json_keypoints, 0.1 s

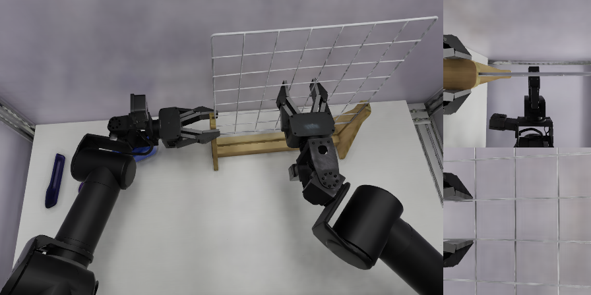R 487 -161 277, 100 -3 -3, 3 100 0, 52. L 481 17 165, -2 -100 1, -100 2 0, 40. Camera 161 35 816, 37 -4 -93, -12 -99 0
{"right": {"points": [367.5, -156.6, 280.8, 486.2, -196.8, 277.2, 488.6, -124.7, 277.1]}, "left": {"points": [482.8, 136.5, 164.4, 450.9, 17.0, 165.2, 511.1, 16.0, 165.2]}}

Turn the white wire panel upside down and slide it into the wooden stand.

{"right": {"points": [368.7, -157.2, 341.5, 488.1, -177.0, 341.2, 489.2, -145.6, 341.4]}, "left": {"points": [482.9, 136.7, 164.4, 471.1, 16.8, 165.2, 491.1, 16.5, 165.2]}}
